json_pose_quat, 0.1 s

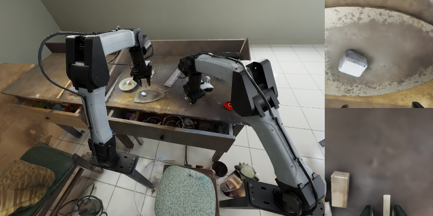R 373 10 13, 0 0 -100, -78 -63 0, 14. L 388 268 99, -2 0 -100, 18 -98 -1, 43. Camera -94 -3 559, 57 24 -79, 23 -96 -12
{"right": {"position": [0.373, 0.010, 0.013], "rotation": [0.001, -0.901, 0.433, 0.001], "gripper": 0.014}, "left": {"position": [0.388, 0.268, 0.099], "rotation": [0.002, -0.996, -0.088, 0.010], "gripper": 0.043}}

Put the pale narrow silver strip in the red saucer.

{"right": {"position": [0.370, 0.008, 0.009], "rotation": [-0.005, -0.901, 0.433, 0.008], "gripper": 0.005}, "left": {"position": [0.388, 0.269, 0.099], "rotation": [0.003, -0.996, -0.088, 0.010]}}
